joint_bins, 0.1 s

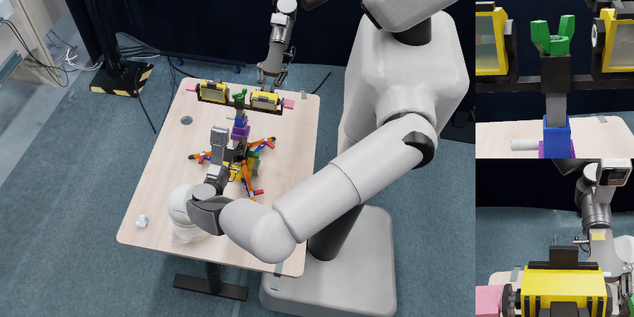R joints 37 89 -63 -120 60 -7 48, 283 -105 383, 6 93 -37, 100 -7 -2, 22. L joints -71 40 122 -79 -69 -35 -40, 363 -5 239, -7 -96 -25, -100 6 1, 34. Camera 214 696 1121, 11 -59 -80, -98 -19 0

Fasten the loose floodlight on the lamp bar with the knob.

132 128 132 124 126 141 128 36 128 128 128 128 128 128 128 123
